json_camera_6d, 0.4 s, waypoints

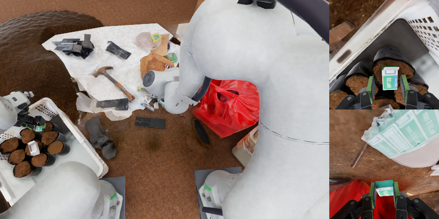R 100 -43 910, 47 23 85, -18 -92 34, 33. L -607 78 760, -4 38 92, 100 -6 7, 50. Camera 883, 5 -39 -92
{"right": {"position": [0.100, -0.043, 0.910], "rotation": [-0.863, 0.312, 0.397, -0.176, -0.923, 0.343], "gripper": 0.033}, "left": {"position": [-0.607, 0.078, 0.760], "rotation": [-0.079, -0.923, 0.377, 0.996, -0.056, 0.071], "gripper": 0.050}}

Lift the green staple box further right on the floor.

{"right": {"position": [0.103, -0.039, 0.889], "rotation": [-0.848, 0.340, 0.406, -0.186, -0.909, 0.373], "gripper": 0.000}, "left": {"position": [-0.600, 0.040, 0.668], "rotation": [-0.073, -0.920, 0.384, 0.996, -0.047, 0.075], "gripper": 0.050}}
